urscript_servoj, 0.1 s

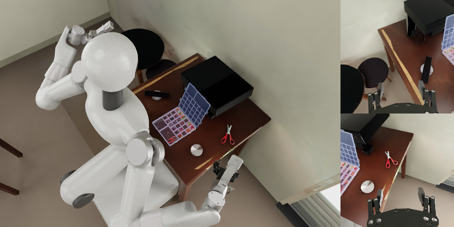R joints -51 29 78 -127 30 47 70, 261 -424 293, 75 33 -57, 39 -92 -2, 71. L joints 51 33 -77 -127 -31 44 -69, 258 426 295, 75 -32 -58, -40 -92 -2, 71. Camera -122 -534 1284, 30 41 -86, 80 -60 0
servoj([-0.8820, 0.5058, 1.3585, -2.2187, 0.5266, 0.8169, 1.2292]) # right
rq_move(0) # right
servoj([0.8897, 0.5724, -1.3451, -2.2114, -0.5495, 0.7754, -1.2067]) # left
rq_move(0) # left

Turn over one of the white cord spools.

servoj([-0.8799, 0.5077, 1.3511, -2.2201, 0.5268, 0.8166, 1.2230]) # right
